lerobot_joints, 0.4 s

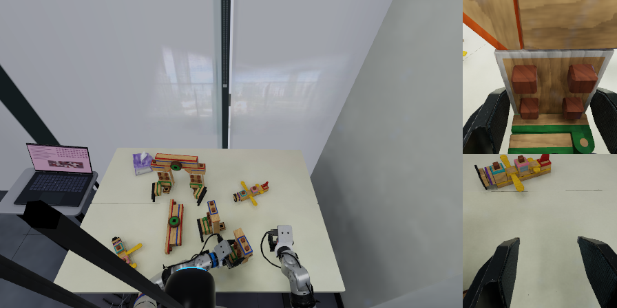R joints -6 -55 -35 -26 78 67 -17, 301 -279 150, 86 0 -51, 0 -100 -1, 49. L joints -45 21 -46 -23 -43 45 5, 254 -131 116, 39 -88 -28, -91 -40 -2, 64. Camera -62 -68 1000, 68 -4 -73, -3 -100 2
{"right_j1.pos": -5.9, "right_j2.pos": -55.4, "right_j3.pos": -34.6, "right_j4.pos": -26.3, "right_j5.pos": 78.4, "right_j6.pos": 67.5, "right_j7.pos": -17.4, "right_grip.pos": 60, "left_j1.pos": -44.9, "left_j2.pos": 20.6, "left_j3.pos": -45.7, "left_j4.pos": -23.4, "left_j5.pos": -42.6, "left_j6.pos": 44.6, "left_j7.pos": 5.2, "left_grip.pos": 78}

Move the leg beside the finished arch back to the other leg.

{"right_j1.pos": -5.9, "right_j2.pos": -55.4, "right_j3.pos": -34.6, "right_j4.pos": -26.3, "right_j5.pos": 78.4, "right_j6.pos": 67.5, "right_j7.pos": -17.4, "right_grip.pos": 60, "left_j1.pos": -43.2, "left_j2.pos": 20.9, "left_j3.pos": -47.8, "left_j4.pos": -21.8, "left_j5.pos": -40.8, "left_j6.pos": 42.5, "left_j7.pos": 4.7, "left_grip.pos": 28}
